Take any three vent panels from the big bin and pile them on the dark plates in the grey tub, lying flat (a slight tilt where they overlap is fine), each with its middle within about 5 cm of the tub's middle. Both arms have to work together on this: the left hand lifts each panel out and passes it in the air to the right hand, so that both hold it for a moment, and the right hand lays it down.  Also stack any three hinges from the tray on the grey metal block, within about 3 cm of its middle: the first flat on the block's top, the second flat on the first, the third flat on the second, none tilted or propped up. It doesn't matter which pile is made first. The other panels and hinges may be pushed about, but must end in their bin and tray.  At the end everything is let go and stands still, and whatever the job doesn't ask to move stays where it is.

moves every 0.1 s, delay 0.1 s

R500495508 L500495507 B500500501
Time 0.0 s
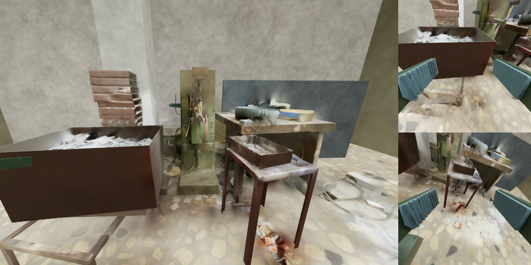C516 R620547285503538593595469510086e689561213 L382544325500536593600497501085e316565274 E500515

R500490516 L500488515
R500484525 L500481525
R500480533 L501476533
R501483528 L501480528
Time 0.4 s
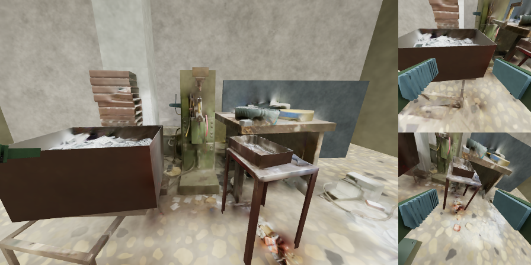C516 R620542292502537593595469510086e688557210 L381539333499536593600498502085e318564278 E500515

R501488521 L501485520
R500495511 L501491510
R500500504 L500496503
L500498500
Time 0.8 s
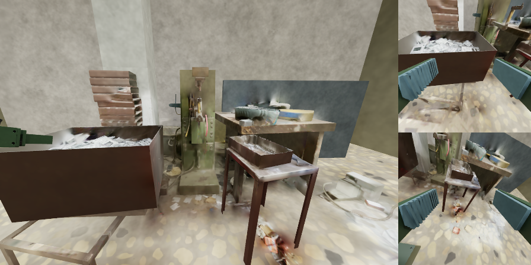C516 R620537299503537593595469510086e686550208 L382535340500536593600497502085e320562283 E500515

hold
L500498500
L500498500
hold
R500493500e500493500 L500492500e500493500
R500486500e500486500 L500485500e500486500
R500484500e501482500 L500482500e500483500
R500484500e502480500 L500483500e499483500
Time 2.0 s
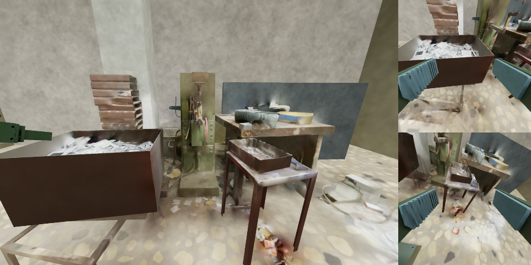C515 R618530301504538593595469509086e683543209 L381527346501536593600497500085e319555289 E500515

R500482500e501479500 L500482500e500482500
R500483501e502479500 L500482500e499482501
R500481501e502478500 L500481500e499481501
R500482500e502479499 L500482500e499481500
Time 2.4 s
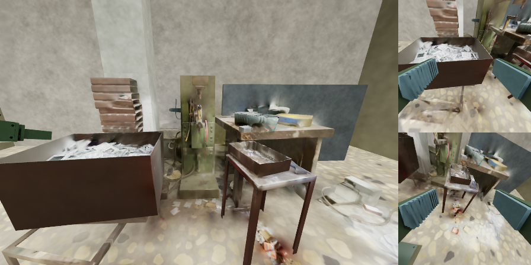C515 R620530303503538592595469510086e685543212 L382526346500536593600497501085e321555288 E500515

R500484500e502480499 L500482500e499482500
R501481500e502478500 L500482500e499481501
R500481500e502479500 L500482500e499481501
R500481500e501479500 L500482500e500481500
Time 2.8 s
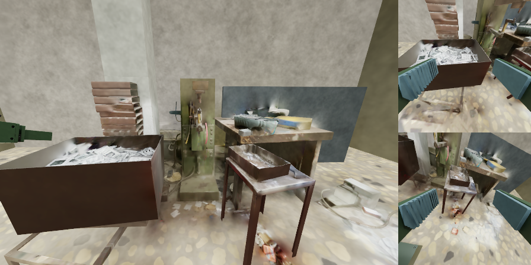C515 R620532302504538593595469509086e685545209 L383529346501536593600497500085e321557289 E500515

R500483500e502480500 L500482500e499482500
R500482500e502478500 L500481500e499481501
R500482500e502479500 L500482500e500481501
R500482500e501480500 L500482500e500481500
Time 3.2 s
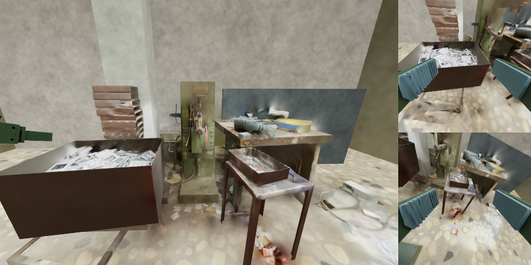C516 R618531304502538593594469510086e685544213 L380528344500536593600497501085e319556285 E500515

R500483500e501480499 L500482500e499482500
R500481500e502479500 L500480500e499480500
R500481500e501480500 L500481500e500481500
R500483500e502480500 L500482500e500482501
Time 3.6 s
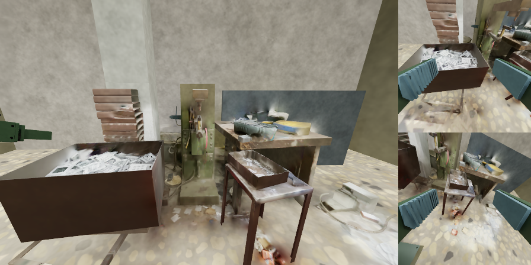C516 R615534298503538593595469509086e680547206 L377530340500536593600497501085e316559282 E500515

R500482500e502479500 L500482500e499481501
R500482500e501480500 L500482500e499482500
R500483501e502480500 L500482500e499482500
R501481500e502478499 L500481500e499481501
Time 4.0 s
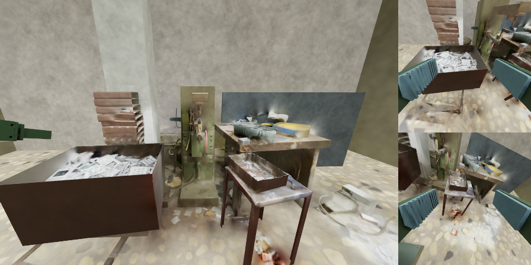C515 R616528303503538592595469510086e682541212 L379524345500536593600497501085e317553287 E500515

R500482500e501480499 L500482500e500481501
R500481500e501480500 L500482500e500482500
R500483500e502480500 L500482500e499482500
R500482500e502479500 L500481500e499481500
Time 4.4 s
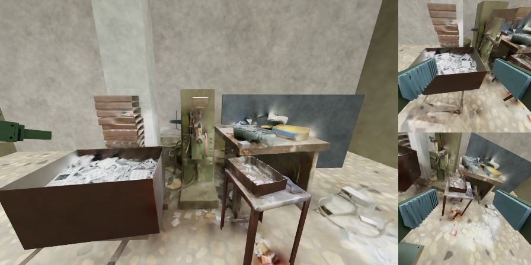C516 R618532301503538593595469510086e684546210 L380529342500536593600497501085e319557285 E500515

R500482500e501480500 L500482500e500482500
R500483500e502480500 L500482500e499482501
R500481500e502478500 L500481500e499481501
R500481500e501479500 L500481500e499481500
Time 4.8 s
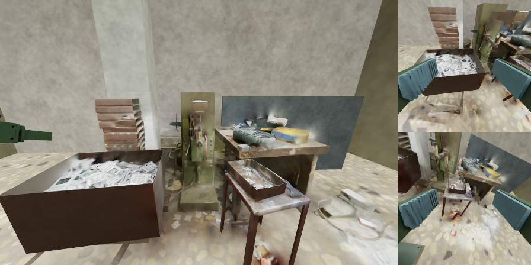C515 R620530300504538593595469508086e684543207 L382527344502536593600497499085e320555288 E500515

R500484500e502480500 L500482500e499482500
R500488500e502484499 L500488500e499487501
R500494500e501492499 L500495500e500495501
Re501497500 Le499499500
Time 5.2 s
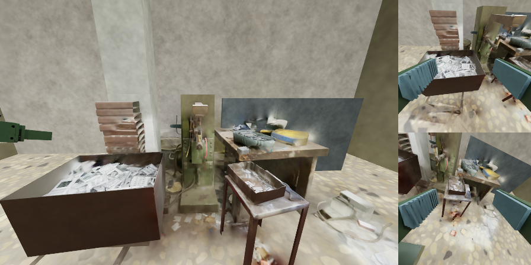C516 R618533301504538592595469509086e683546209 L381530345501536593600497500085e319558288 E500515

Re502497500 Le499499500
Re502497500 Le499499500
Re501497500 Le500499500
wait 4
B505500500
B510500500
B515500501
B518500501
B519500500
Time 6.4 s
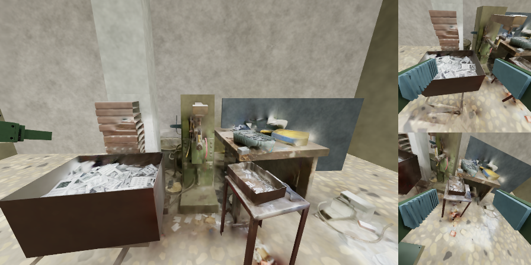C516 R618531302504538593595469509086e683544210 L381528346501536593600497500085e319556289 E500515

B520499500
B520499500
B520499500
B520499500
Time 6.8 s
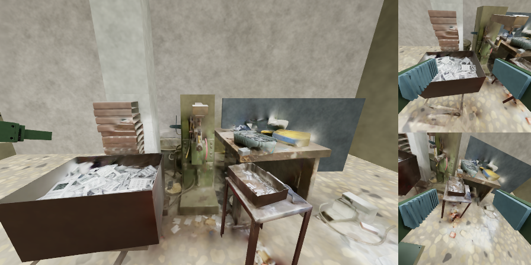C515 R619531301504538593595469509086e684545209 L381528344501536593600497500085e319557287 E500515

B520499500
B519499501
B519499501
B519499501
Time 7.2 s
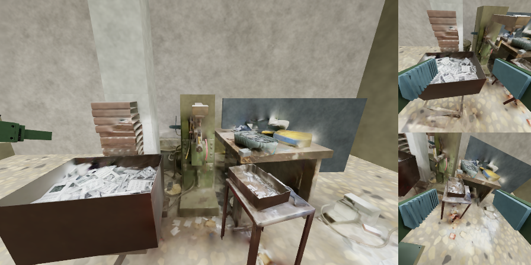C515 R622534300502538593594469510086e688547209 L384531340500536593600497502085e323559282 E500515

B519499500
B520499500
B520499500
B520499500
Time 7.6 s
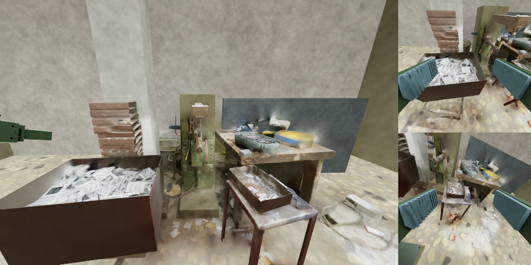C516 R620533298504538593595469509086e685546206 L382530341501536593600497500085e320558283 E500515

B520499500
B520499501
B520499501
B519499500
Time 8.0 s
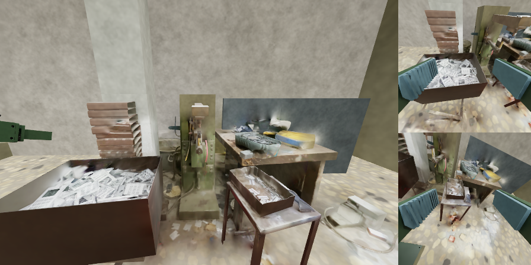C515 R617533302504538593595469509086e681546210 L379530346501536593600497500085e317558288 E500515

B519499500
B519499500
B519499501
B520498501
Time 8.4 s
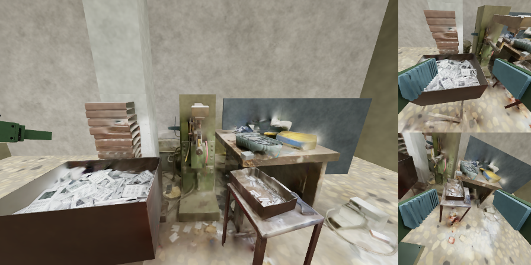C516 R620534297503538593595469509086e686547205 L383531340501536593600497501085e321559282 E500515

B520498500
B520498500
B520499500
B520499500
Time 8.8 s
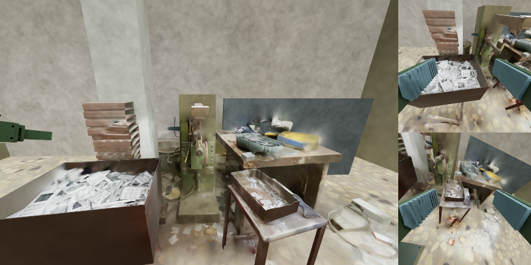C515 R616532305502538593594469510086e682545214 L378529345499536593600497502085e317557286 E500515

B519499501
B519499500
B519499500
B520499501
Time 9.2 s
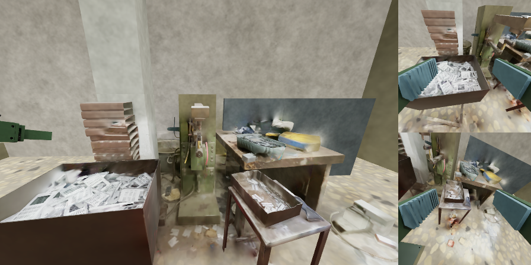C516 R619532304503538593594469510086e685545212 L381529344500536593600497501085e320557286 E500515

B520499501
B520499500
B520499501
B519499501
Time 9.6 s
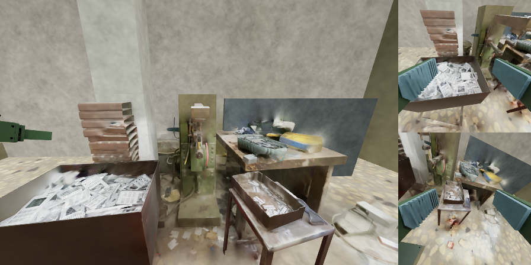C515 R618532307503538593594469510086e684545215 L380529348500536593600497501085e319558290 E500515

B519499500
B519499500
B520499501
B520498501
